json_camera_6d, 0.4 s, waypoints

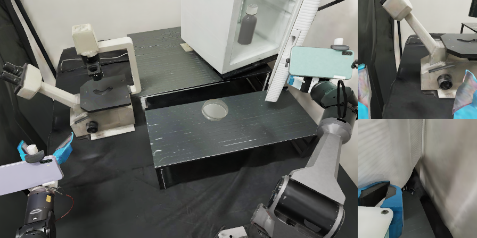R 388 -137 765, 17 -39 91, 98 13 -13, 0. L -405 59 719, -28 -66 70, 96 -22 18, 109. Camera 776, -1 -66 -75
{"right": {"position": [0.388, -0.137, 0.765], "rotation": [0.063, -0.913, -0.402, 0.983, 0.126, -0.133], "gripper": 0.000}, "left": {"position": [-0.405, 0.059, 0.719], "rotation": [-0.034, -0.719, -0.695, 0.959, -0.218, 0.179], "gripper": 0.109}}

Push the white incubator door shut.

{"right": {"position": [0.318, -0.157, 0.785], "rotation": [-0.004, -0.918, -0.397, 1.000, 0.002, -0.013], "gripper": 0.000}, "left": {"position": [-0.412, 0.052, 0.710], "rotation": [-0.028, -0.699, -0.715, 0.955, -0.231, 0.188], "gripper": 0.109}}
